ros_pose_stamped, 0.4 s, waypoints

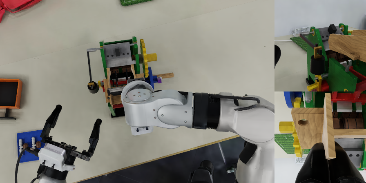R 328 -16 198, 52 -8 -85, 12 99 -2, 3. L 283 130 213, 81 -58 11, -58 -82 -1, 81. Camera 149 32 835, 24 -7 -97, -27 -96 0
right_pose: {position: {x: 0.3280, y: -0.0157, z: 0.1979}, orientation: {x: 0.056, y: 0.961, z: -0.024, w: 0.270}}
right_gripper: {position: 0.0028}
left_pose: {position: {x: 0.2826, y: 0.1304, z: 0.2131}, orientation: {x: 0.635, y: -0.205, z: 0.710, w: 0.224}}
left_gripper: {position: 0.0807}

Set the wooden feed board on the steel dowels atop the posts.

right_pose: {position: {x: 0.3317, y: -0.0176, z: 0.1851}, orientation: {x: 0.060, y: 0.963, z: -0.022, w: 0.263}}
right_gripper: {position: 0.0000}
left_pose: {position: {x: 0.2826, y: 0.1303, z: 0.2133}, orientation: {x: 0.634, y: -0.206, z: 0.711, w: 0.224}}
left_gripper: {position: 0.0818}
